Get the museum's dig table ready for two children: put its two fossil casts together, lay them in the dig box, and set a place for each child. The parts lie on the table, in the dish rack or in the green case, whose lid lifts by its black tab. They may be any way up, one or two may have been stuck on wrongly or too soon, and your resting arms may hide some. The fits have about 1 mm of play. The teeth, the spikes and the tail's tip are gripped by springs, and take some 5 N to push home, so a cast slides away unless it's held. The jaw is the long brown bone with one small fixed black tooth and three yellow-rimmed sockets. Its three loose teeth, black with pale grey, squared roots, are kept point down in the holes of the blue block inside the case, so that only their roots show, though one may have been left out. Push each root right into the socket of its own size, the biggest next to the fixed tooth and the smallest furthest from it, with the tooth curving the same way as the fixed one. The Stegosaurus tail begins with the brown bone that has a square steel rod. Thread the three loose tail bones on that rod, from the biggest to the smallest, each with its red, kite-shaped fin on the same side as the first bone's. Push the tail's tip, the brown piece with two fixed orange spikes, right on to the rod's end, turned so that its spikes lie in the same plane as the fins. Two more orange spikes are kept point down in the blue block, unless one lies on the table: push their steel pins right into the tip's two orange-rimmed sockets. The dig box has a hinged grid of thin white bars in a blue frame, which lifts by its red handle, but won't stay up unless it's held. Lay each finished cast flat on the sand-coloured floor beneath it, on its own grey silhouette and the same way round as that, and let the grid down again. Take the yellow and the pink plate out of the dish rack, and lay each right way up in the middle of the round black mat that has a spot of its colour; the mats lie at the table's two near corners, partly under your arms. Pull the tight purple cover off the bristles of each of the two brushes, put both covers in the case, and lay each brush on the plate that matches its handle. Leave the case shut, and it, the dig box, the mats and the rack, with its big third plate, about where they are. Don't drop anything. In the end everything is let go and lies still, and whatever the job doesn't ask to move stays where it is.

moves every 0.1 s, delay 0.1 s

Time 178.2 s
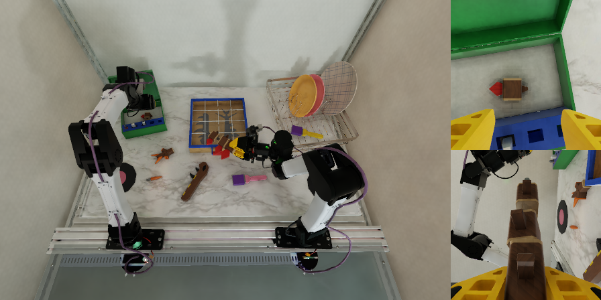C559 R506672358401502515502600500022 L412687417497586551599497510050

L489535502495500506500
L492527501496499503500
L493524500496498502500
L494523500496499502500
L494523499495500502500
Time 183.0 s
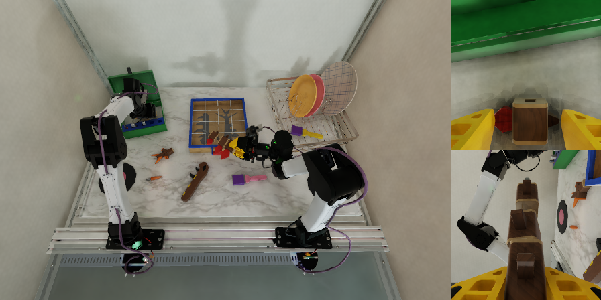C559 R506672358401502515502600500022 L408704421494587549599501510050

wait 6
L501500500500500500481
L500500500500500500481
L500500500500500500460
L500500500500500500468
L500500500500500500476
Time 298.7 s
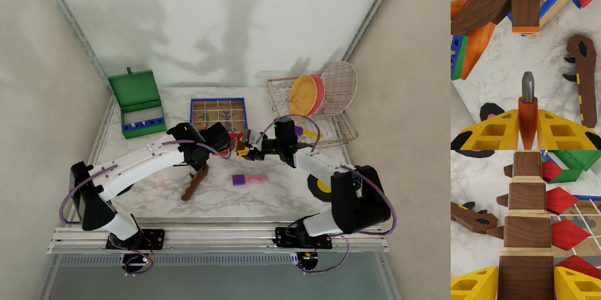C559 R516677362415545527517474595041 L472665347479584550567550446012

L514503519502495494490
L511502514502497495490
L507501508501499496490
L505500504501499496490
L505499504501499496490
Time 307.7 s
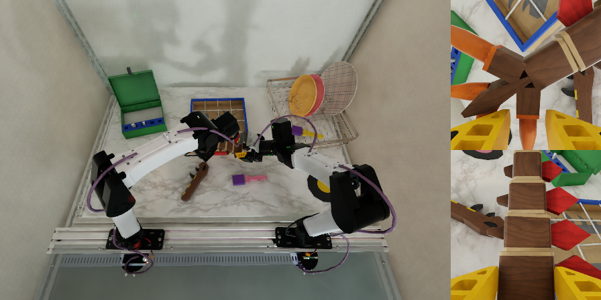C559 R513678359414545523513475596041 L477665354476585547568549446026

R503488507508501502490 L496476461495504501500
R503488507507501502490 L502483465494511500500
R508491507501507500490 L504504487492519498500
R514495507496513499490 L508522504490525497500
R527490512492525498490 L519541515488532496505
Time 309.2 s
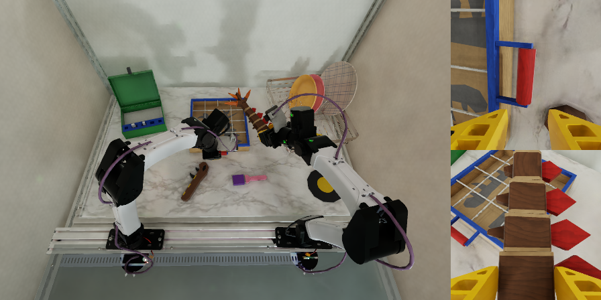C559 R541663372457563565582498557041 L494692364522594527510525404030

R556501515482546496490 L511522499497504497500
R551502510484541496490 L508517497496502497500
R547500506487537496490 L506515495495501498500
R538501503491529496490 L505515494495501499500
R531502501493523495490 L504515493495502499500
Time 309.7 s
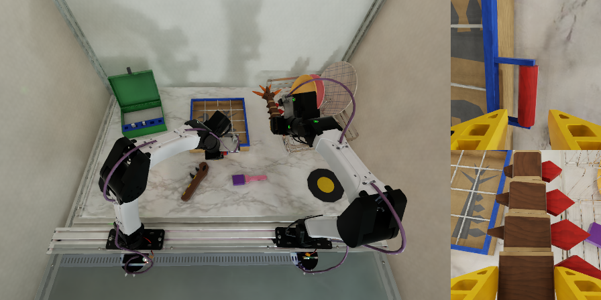C559 R554661377485576563598504518041 L497695365525593528508526404030

R524503500496515494490 L500509497498503500500
R519502501498510494490 L497502501500504501500
R516500502500508495490 L497503500500504501500
R515499504501509496490 L498503500
R510502501500506497490 L499503498
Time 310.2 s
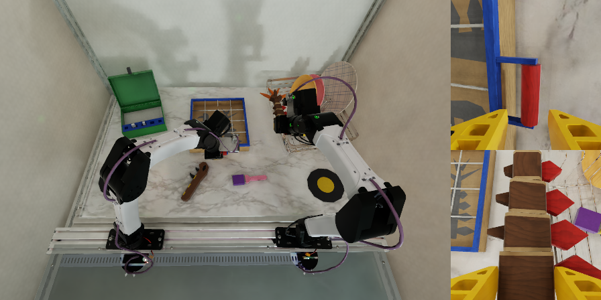C559 R557662376492580559600504509041 L496695366525593528506527404030

R504505497499504499490 L500503498
R505505497499504499490 L500503498
R505504498499504499490 L500503498
R506504498500504498490 L500503498
R506504499500504498490 L500503498
R506504499500504498490 L500503498
R507504499500504498490 L500503498
R506504499500504498490 L500503498
R506504499500504498490 L500503497
R506504499500504498490 L500502498
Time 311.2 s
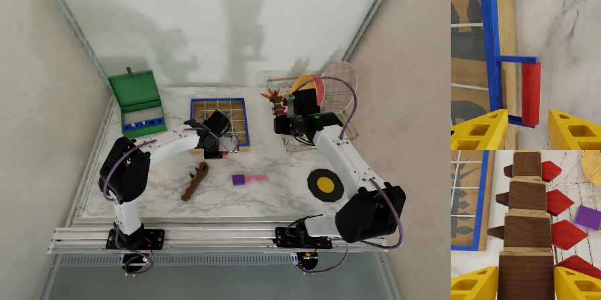C559 R558662376492580559600504508041 L496695366525593528505527404030

R506504499500504498490 L501501498
R506504499500504498490
R506504499500504498490 L502500499
R506504499500504498490 L502500499
R506504499500504498490 L502500499
R506504499500504498490 L502500499
R506504499500504498490 L502500499
R506504499500503498490
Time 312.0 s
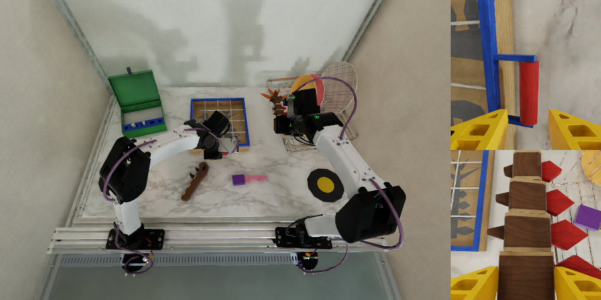C559 R558662376492580559600504508041 L496695366524593527505527404030

R507504499500503498490
R506504499500503498490
R506504499500503498490
R505504499500503498490 L502514499498499500500
R506504499500503498490 L503529499496499501500
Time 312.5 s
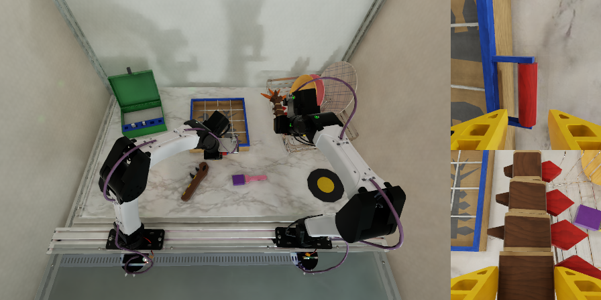C559 R558662376492580559600504508041 L496695365525593527504527404030

R505504499500503498490 L504535500496499501500
R506504499500503498490 L504537501496499501500
R505504499500503498490 L504528502
R506504499500503498490 L504521502
R505504499500503498490 L503515500
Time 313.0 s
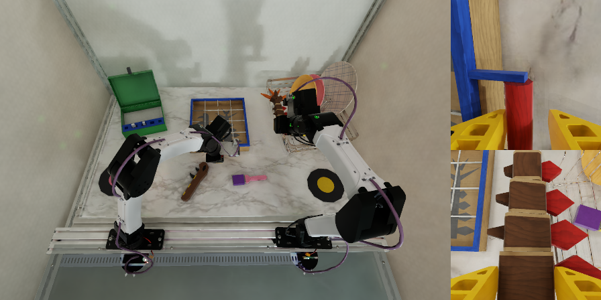C559 R558662376492580559600504508041 L498705366525594525504525403030

R505504499500503498490 L501512499497498500500
R505504499500503498490 L500509498498499501500
R506504499500503497490 L500508498
R506504499500503497490 L499502502500499501500
R505504499500503498490 L500495505503499500500
R506504499500503498490 L500495505
R506504499500503498490 L500496505
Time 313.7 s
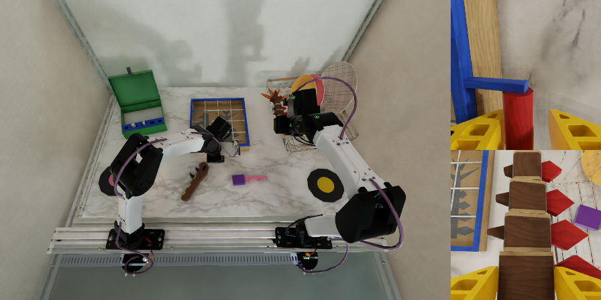C559 R558662376492580559600504507041 L498706367526593525504525403030

R506504499500503498490 L499496504
R505504499500503498490 L499496503
R505503499500503498490 L498497503
R505502499500503498490 L498497503
R505501500501503498490 L498497503
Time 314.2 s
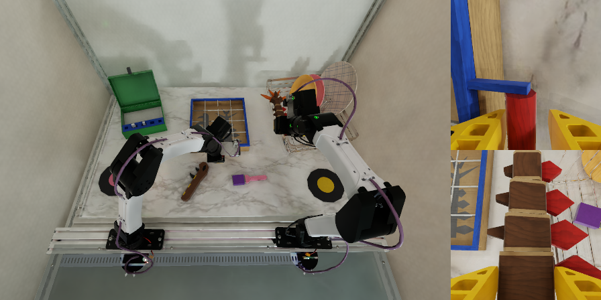C559 R558663376492581558600505507041 L499706367526593526504525403030

R505501500501502498490 L498497503
R505501500501502498490 L498497503
R505500500501502498490 L498497503
R505500500501502498490 L498497503
R505500501501502498490 L498497503
R504500500501502498490 L498497503
R504500500501502498490 L498497503
R504500500501502498490 L498497502
R505500501501502498490 L499497502
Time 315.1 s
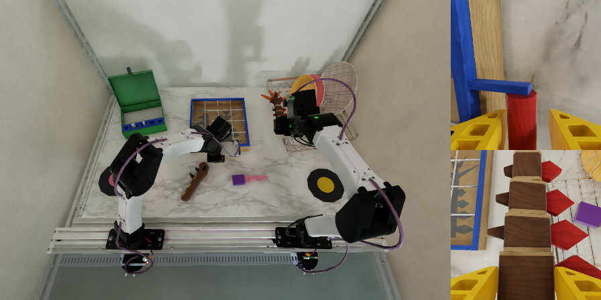C559 R558663376492581558600505507041 L499706367526593526504526403030

R505500501501502498490 L499497501
R504499500501502498490 L500497501
R503499500 L500497501
R503499500 L500497501
R504499501 L500497501
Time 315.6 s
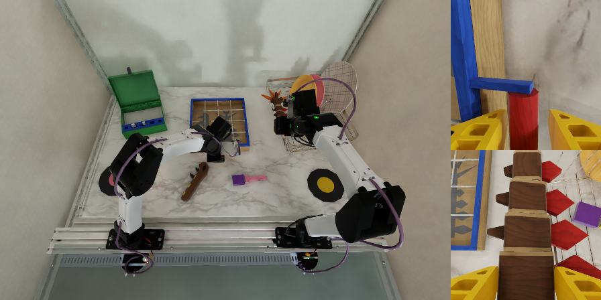C559 R558663376493581558600504506041 L498706368526593526504526404030

R504500501 L500497501
R503500500 L500497501
R503500500 L500497501
R503500500 L500497501
R502499500 L500497500
R502499500 L501497500
R502499501 L501497500
R502499501 L501497500500500500495
R502499501 L501497500500500500495
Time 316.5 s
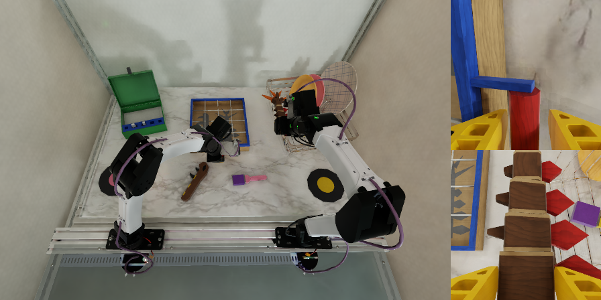C559 R558663376494581558600503506041 L498706368525593527505526404030

R502499500 L501497500500500500490
R502499501 L501497500500500500490
R502499501 L501497500500500500490
R502499501 L501498499499500500491
R502499501 L501498499499500500491
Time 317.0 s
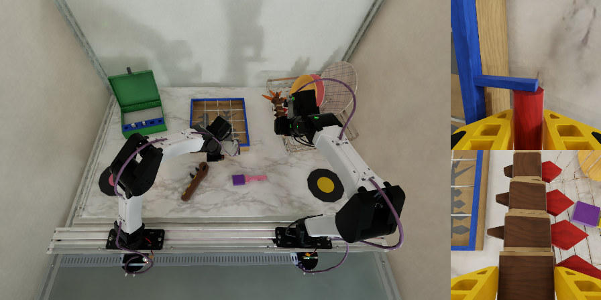C559 R558663376494581558600503506041 L498705368525593527505527404018

R502499501 L501498499499500500495
R502499501 L501498499499500500495
R504493504504501499490 L503480498505501501495
R506488507507502499490 L505462497510502501505
R505488507507501499490 L504444502516502501500
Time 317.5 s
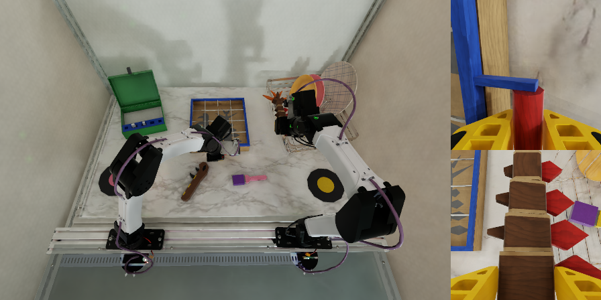C559 R559664376495581558600502505041 L498704368525593528505528404018

R503488507507501500490 L503433506521501501500
R503489506506500500490 L502429512523501501500
R502490505505500500490 L501430516524501502500
R502491505505500500490 L501427526526499500500
R502491504504500500490 L500422535529498498500
